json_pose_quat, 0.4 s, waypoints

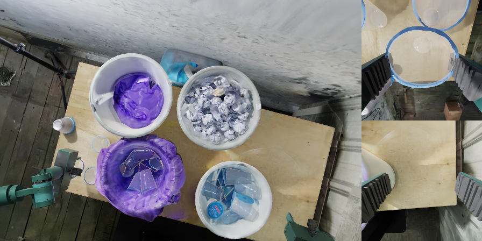R 446 -458 274, 28 0 -96, -4 -100 -1, 80. L 364 411 138, 0 0 -100, -100 -3 0, 69. Camera 623 47 1384, 4 1 -100, 30 -96 0
{"right": {"position": [0.446, -0.458, 0.274], "rotation": [0.003, -0.990, 0.019, -0.141], "gripper": 0.080}, "left": {"position": [0.364, 0.411, 0.138], "rotation": [0.001, 0.716, -0.698, 0.002], "gripper": 0.069}}

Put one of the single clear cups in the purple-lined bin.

{"right": {"rotation": [0.003, -0.990, 0.020, -0.142]}, "left": {"position": [0.363, 0.396, 0.272], "rotation": [-0.051, 0.749, -0.657, 0.075], "gripper": 0.067}}
